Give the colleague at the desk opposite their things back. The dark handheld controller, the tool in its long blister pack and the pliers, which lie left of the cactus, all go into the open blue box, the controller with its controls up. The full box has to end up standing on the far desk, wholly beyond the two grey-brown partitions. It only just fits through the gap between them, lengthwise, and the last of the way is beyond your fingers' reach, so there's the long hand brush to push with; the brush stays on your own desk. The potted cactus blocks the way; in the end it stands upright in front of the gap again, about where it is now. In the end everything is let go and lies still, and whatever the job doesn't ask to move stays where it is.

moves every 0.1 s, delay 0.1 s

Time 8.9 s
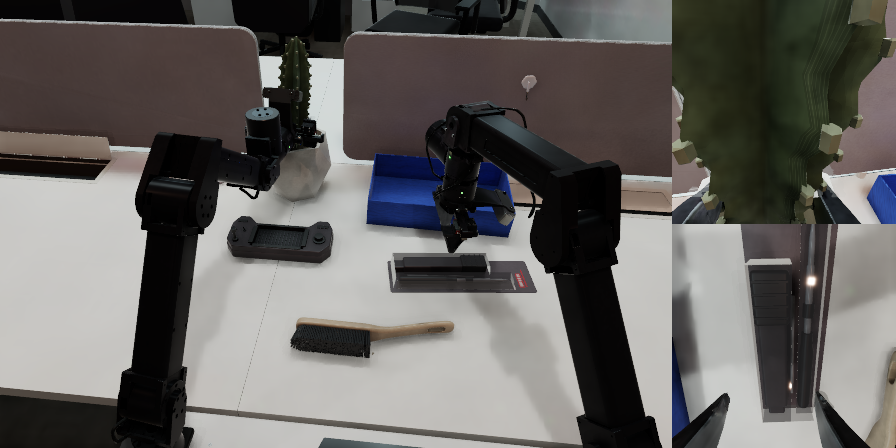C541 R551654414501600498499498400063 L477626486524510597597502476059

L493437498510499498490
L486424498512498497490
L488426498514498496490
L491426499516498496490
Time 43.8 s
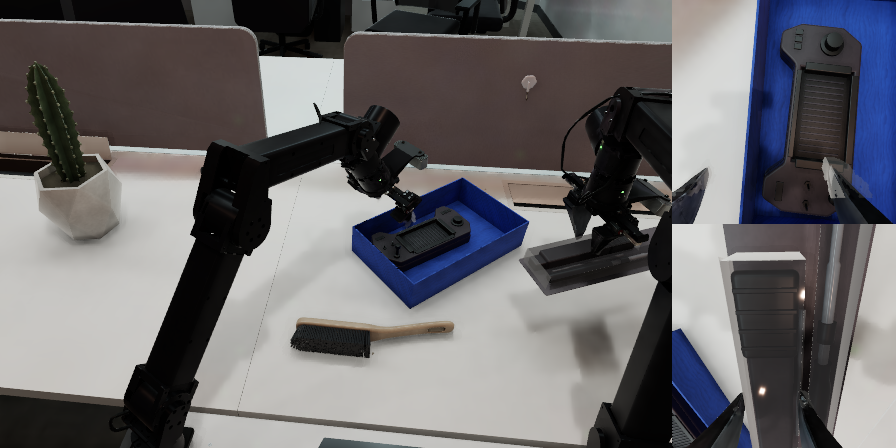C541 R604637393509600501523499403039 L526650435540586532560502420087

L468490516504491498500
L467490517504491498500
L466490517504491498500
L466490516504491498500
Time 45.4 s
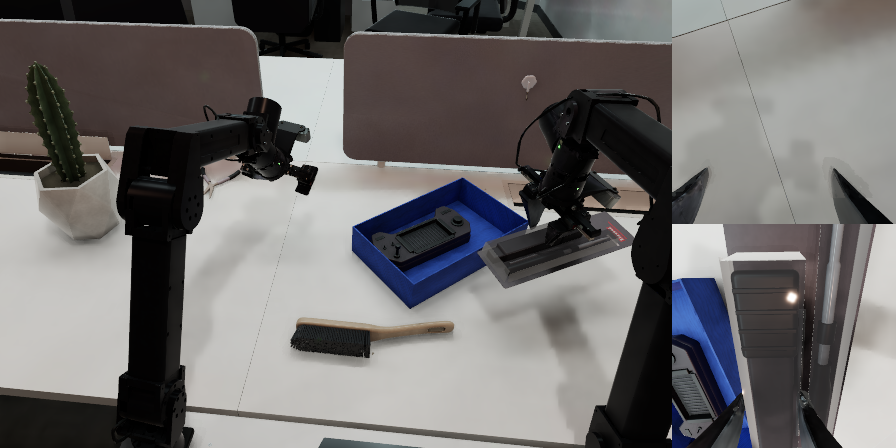C541 R586638401502599511535509407039 L472650458524580555590503456087

R475505514503497504490 L467492516503492499500
R475504514504497504490 L468494516503492499500
R475502515505496504490 L467495516503492499500
R475502515505496504490 L467495516503491499500
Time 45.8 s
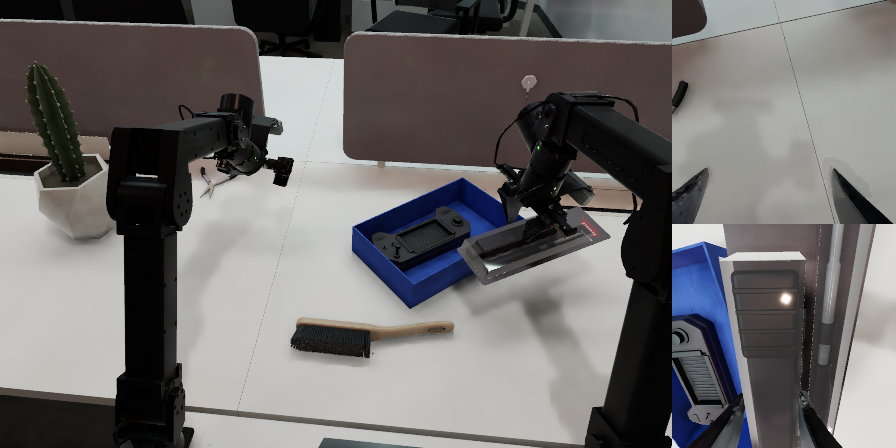C541 R578640405498599514540514409039 L458650463518579559594503466087

R475503515504496504490 L467495517503492499500
R475502515504496505490 L467495517503492499500
R475502515504496505490 L467498517503493499500
R474502515505496505490 L467499516503493499500
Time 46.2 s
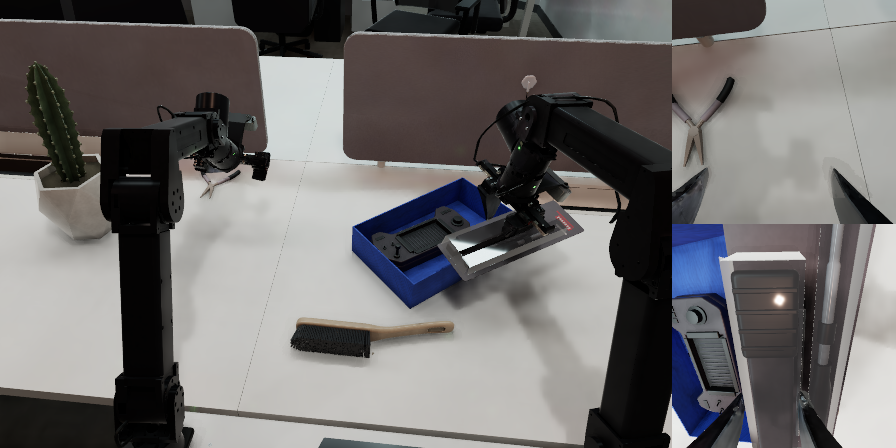C541 R570641409494598518544519412039 L445651469512578562597503477087

R474502515505496504490 L468502516503495499500
R475502514504496504490 L470502515502496499500
R483501511503497504490 L481500510
R482501511504497504490 L486500507
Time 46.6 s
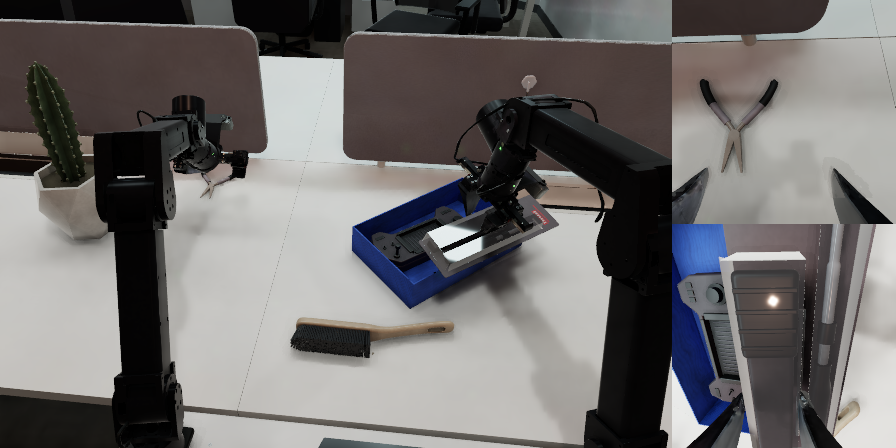C541 R562642413490597521547523415039 L432654474509577564599501485087

R480501512504497504490 L487501507
R477501513504496504490 L488502507
R480501512504497504490 L488501506
R484500510503498503490 L490499505
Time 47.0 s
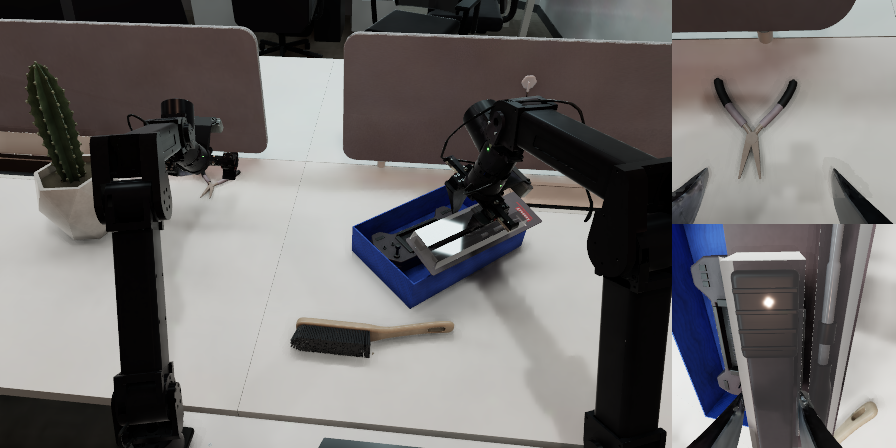C541 R556643415487596524550527418039 L427656476509577564599501485087

R487499509503498503490 L494498505
R488499508503498503490 L496498504
R488500508503498503490 L496498504
R488500508503498503490 L496498504
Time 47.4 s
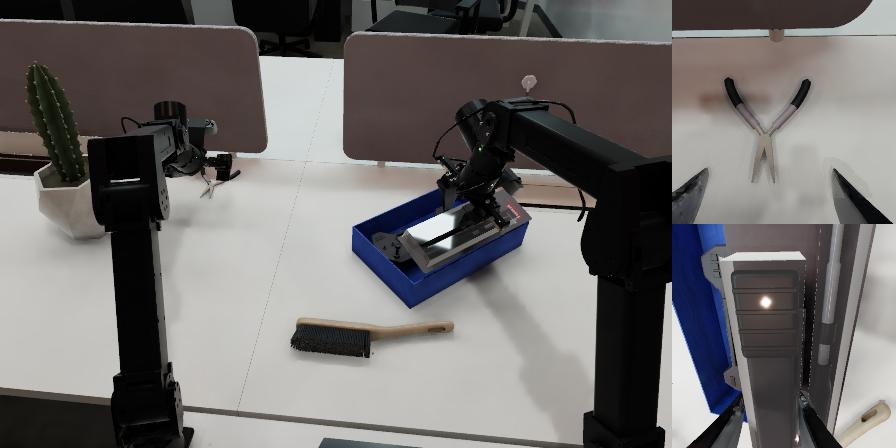C541 R553643417486596525551529419039 L423658477509577564599501485087

R487499508503498503490 L495497504
R490499507502498503490 L497496503
R493499506502499503490 L500495502
R495499504502499503490 L502495502
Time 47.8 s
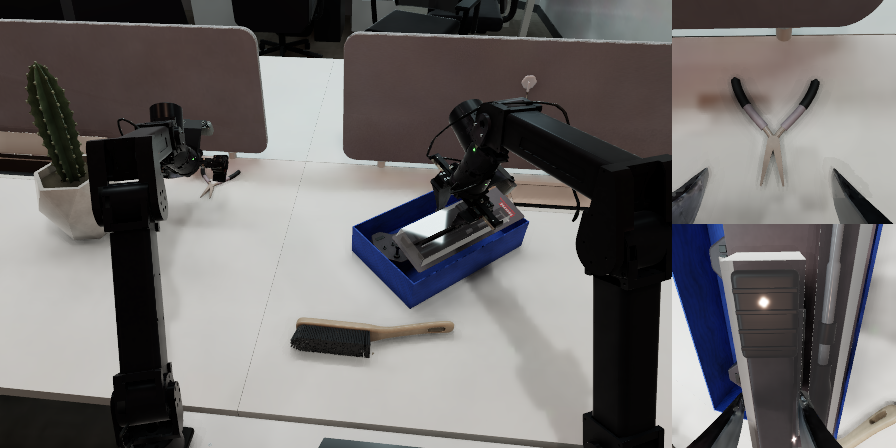C541 R551643418484595526552530420039 L421659478509577564599501485087

R496499504 L502495502
R496499504 L502495501
R496497504 L502494501
R497498503 L502495501
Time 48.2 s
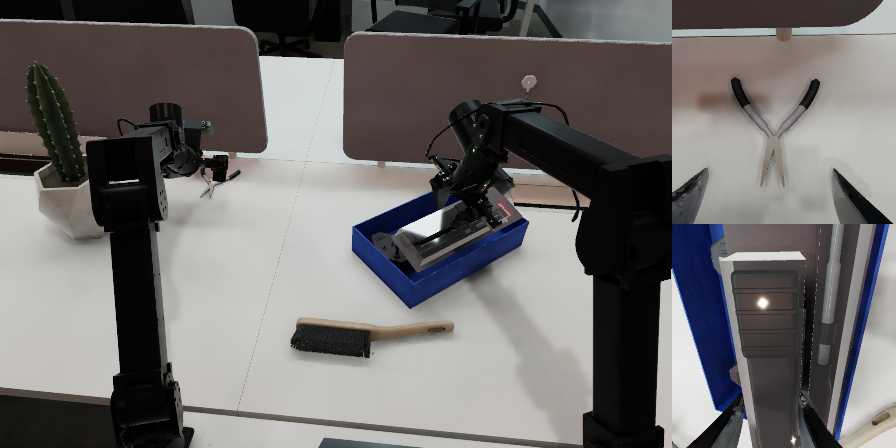C541 R550644419484595527552531421039 L421659478509577564599501485087

R498499502 L501495501
R499499502 L501496501
L500497501
hold
